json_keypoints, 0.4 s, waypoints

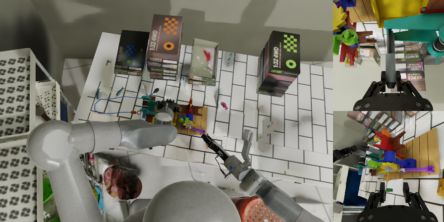R 397 -126 144, 75 54 -38, 3 -60 -80, 33. L 533 31 195, 68 -12 -73, 17 98 0, 17. Camera 68 54 1236, 38 -1 -93, 2 -100 2
{"right": {"points": [306.6, -191.3, 189.6, 396.0, -110.4, 165.7, 397.5, -142.2, 123.0]}, "left": {"points": [451.3, 45.4, 281.6, 535.9, 49.5, 194.6, 529.4, 12.6, 194.6]}}

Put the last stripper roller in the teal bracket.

{"right": {"points": [307.0, -191.3, 189.6, 396.3, -110.2, 165.9, 397.9, -142.4, 122.9]}, "left": {"points": [451.7, 43.9, 275.9, 534.6, 42.0, 188.4, 530.4, 18.7, 188.1]}}
